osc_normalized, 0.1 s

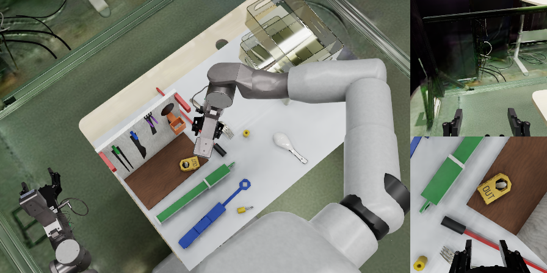R 393 -204 71, -2 21 -98, 82 56 10, 42. L 577 246 120, 95 -13 -27, -14 -99 -3, 70. Camera 109 34 1206, 23 -20 -95, -64 -77 0

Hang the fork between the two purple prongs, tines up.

[0.025, -0.026, -0.013, -0.020, -0.009, 0.101, -0.19, 0.000, 0.000, 0.000, 0.000, 0.000, 0.000, -1.00]
